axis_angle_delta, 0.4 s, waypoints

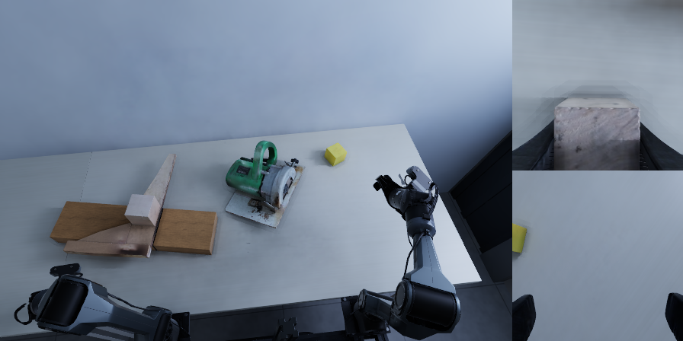R 300 -423 197, 51 -20 -84, -75 -58 -32, 99. L 142 566 29, 32 2 -95, 7 -100 0, 49. Camera -125 32 1053, 55 -4 -83, -9 -100 -2

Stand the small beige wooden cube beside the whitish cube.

right position: 0.0 0.0 0.0; rotation: -0.86 0.20 0.46 0.1; gripper: 10.0
left position: 0.2 -0.2 1.0; rotation: -0.61 0.56 -0.57 0.8; gripper: 0.6
